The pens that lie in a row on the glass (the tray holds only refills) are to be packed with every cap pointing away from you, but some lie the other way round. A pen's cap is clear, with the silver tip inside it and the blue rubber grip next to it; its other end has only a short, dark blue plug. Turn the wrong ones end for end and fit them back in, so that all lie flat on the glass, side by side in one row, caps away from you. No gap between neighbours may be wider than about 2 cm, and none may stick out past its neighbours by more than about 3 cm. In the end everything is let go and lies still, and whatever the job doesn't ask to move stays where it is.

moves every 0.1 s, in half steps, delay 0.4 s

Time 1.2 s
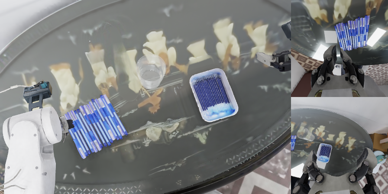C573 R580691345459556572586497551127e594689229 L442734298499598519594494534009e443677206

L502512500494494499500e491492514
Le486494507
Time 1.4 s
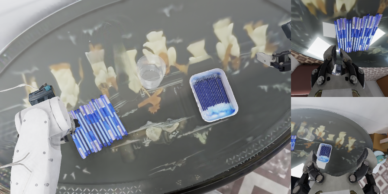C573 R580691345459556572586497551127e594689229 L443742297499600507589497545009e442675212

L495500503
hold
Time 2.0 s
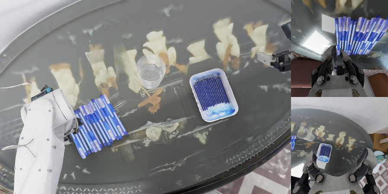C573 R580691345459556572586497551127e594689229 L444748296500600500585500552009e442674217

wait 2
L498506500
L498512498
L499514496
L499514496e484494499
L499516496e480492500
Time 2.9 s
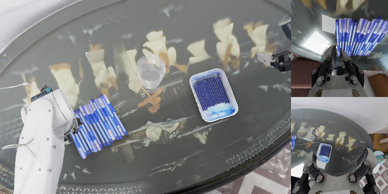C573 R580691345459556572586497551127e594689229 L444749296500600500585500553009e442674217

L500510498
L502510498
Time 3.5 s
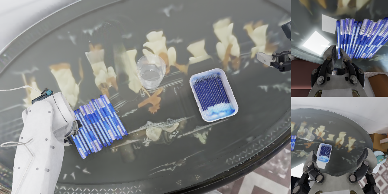C573 R580691345459556572586497551127e594689229 L443753296500600500585500553009e439673218

L500510500
L502512498
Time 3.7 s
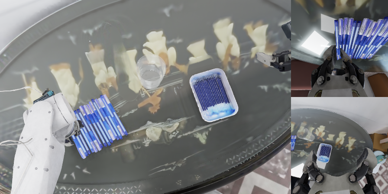C573 R580691345459556572586497551127e594689229 L444754296501600500585499553009e439673218

L504510499e487494503
L502508500e485492505
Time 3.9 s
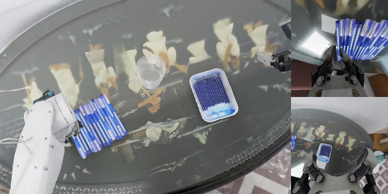C573 R580691345459556572586497551127e594689229 L443755296500600500585500553009e438672218

L497510497
L498506498
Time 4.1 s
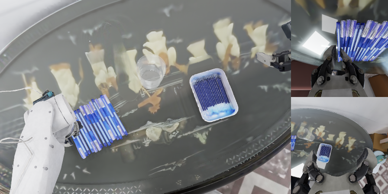C573 R580691345459556572586497551127e594689229 L443756296500600500585500553009e438672219

hold
hold
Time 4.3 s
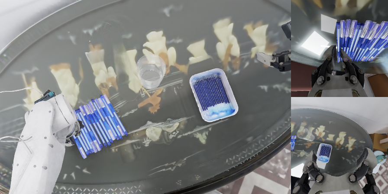C573 R580691345459556572586497551127e594689229 L444757296501600500585499553009e437672219

hold
hold
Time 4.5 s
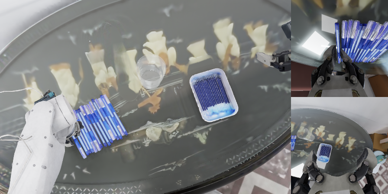C573 R580691345459556572586497551127e594689229 L443758296500600500585500553009e436671220

hold
L502500498500498500491
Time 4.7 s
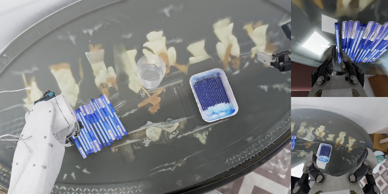C573 R580691345459556572586497551127e594689229 L443758296500600500585500553009e436671220

L502500498500498500491
L502500498500500500493
L500498498500500500493
L500478498500500500493
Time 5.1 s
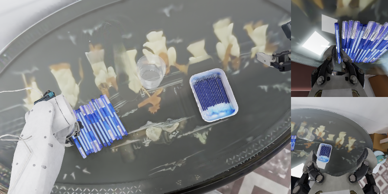C573 R580691345459556572586497551127e594689229 L443758296500600500585500553008e436671220

L500458500e468486495
L499468506e472488498
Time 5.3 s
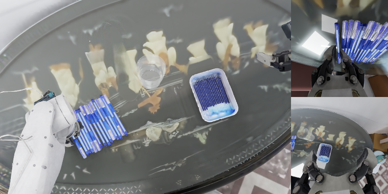C573 R580691345459556572586497551127e594689229 L443758296500600500585500553008e437671219

L495486505
hold
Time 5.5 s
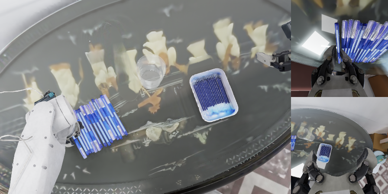C573 R580691345459556572586497551127e594689229 L443757295500600500585500553008e436671219

hold
hold
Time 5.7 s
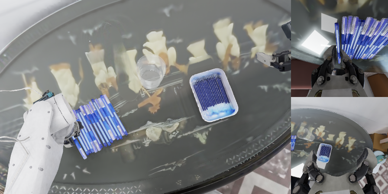C573 R580691345459556572586497551127e594689229 L444754295501600500585500553008e434670219

hold
L500494500500518500493
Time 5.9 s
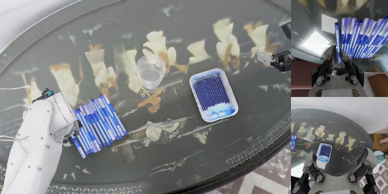C573 R580691345459556572586497551127e594689229 L443753296500600500585500553008e433670219

L500488500500536500493
L499490504502572500493
L499494506502600500493
L497498503500612502493e457464521
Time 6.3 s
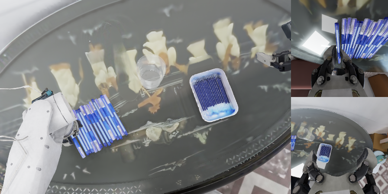C573 R580691345459556572586497551127e594689229 L443753295500600500586500551008e432670219

L495498503502614502493e458460526
L491498502502616502493
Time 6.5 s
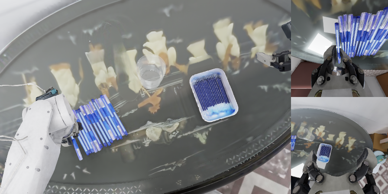C573 R580691345459556572586497551127e594689229 L444752295501600500594500534008e430668219

L494498501500616502493
L497498503500616502493
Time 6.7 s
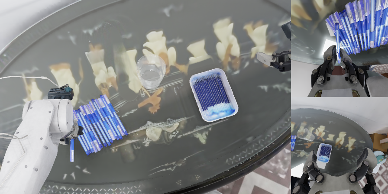C573 R580691345459556572586497551127e594689229 L445752296501600500600499496008e427666220

L496498501502614502493
L496500499500614502493
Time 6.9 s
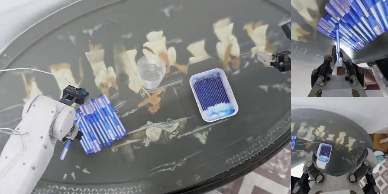C573 R580691345459556572586497551127e594689229 L446752295501600500590499456008e423662223

L497498497500616502493
L498498500500616502493
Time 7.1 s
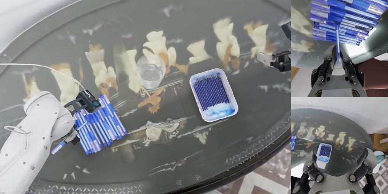C573 R580691345459556572586497551127e594689229 L446751295501600500563499422008e420659225

L486496497499624504493e478390583
L486498491497628505493e495394583
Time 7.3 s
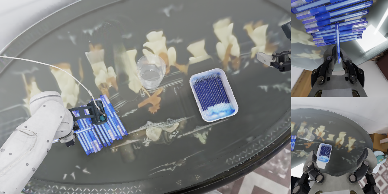C573 R580691345459556572586497551127e594689229 L446752295501600500526500403008e418656227

L480498488494630507493e506402577
L479504485494602509493e514432558
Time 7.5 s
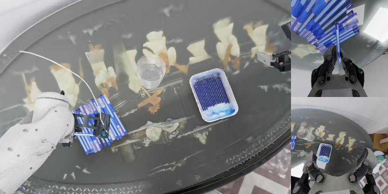C573 R580691345459556572586497551127e594689229 L448752295502600501490502401008e416650231

L478510489494564507493e516464538
L486522497497524503493
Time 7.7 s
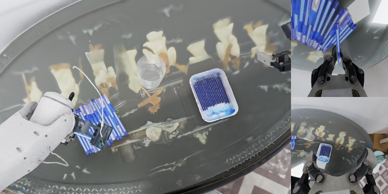C573 R580691345459556572586497551127e594689229 L448752295502600503458504409008e414642237

L494528501
L498524500
